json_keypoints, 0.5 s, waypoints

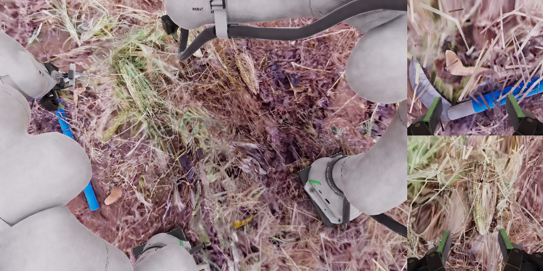R 627 -48 178, 1 5 -100, 19 -98 -5, 73. L 647 425 56, -2 0 -100, -95 32 2, 91. Camera 143 103 933, 18 -8 -98, -41 -91 0
{"right": {"points": [625.6, -54.4, 297.9, 618.2, -2.7, 180.3, 636.1, -93.6, 175.8]}, "left": {"points": [649.1, 425.1, 175.9, 594.3, 443.0, 57.0, 699.2, 408.0, 54.8]}}

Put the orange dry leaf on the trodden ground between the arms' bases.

{"right": {"points": [636.6, -64.9, 282.7, 628.6, -19.1, 162.9, 644.4, -109.8, 162.5]}, "left": {"points": [649.4, 424.7, 175.9, 594.8, 442.4, 56.9, 699.8, 407.2, 55.0]}}
